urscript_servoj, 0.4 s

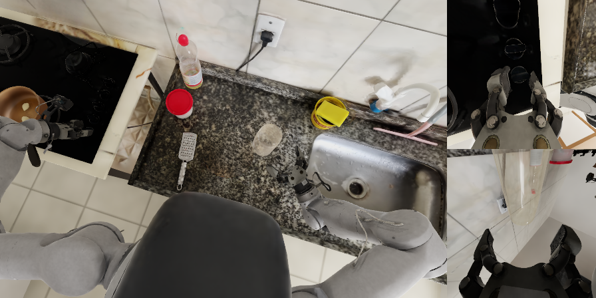R joints 21 -53 -84 -106 -175 -8 83, 410 -147 142, 64 76 12, -77 64 0, 121. L joints 154 -18 -147 -83 -4 -35 -52, 296 592 84, 41 -27 -87, -13 -96 24, 38. Camera 187 -3 943, 22 7 -97, 29 -96 0
servoj([0.3695, -0.9259, -1.4608, -1.8569, -3.0604, -0.1348, 1.4548]) # right
rq_move(0) # right
servoj([2.6939, -0.3145, -2.5696, -1.4420, -0.0735, -0.6119, -0.9137]) # left
rq_move(175) # left

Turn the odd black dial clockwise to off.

servoj([0.3555, -0.9462, -1.4311, -1.8393, -3.0377, -0.1321, 1.4382]) # right
servoj([2.6938, -0.3145, -2.5716, -1.4420, -0.0735, -0.6124, -0.9172]) # left
rq_move(139) # left
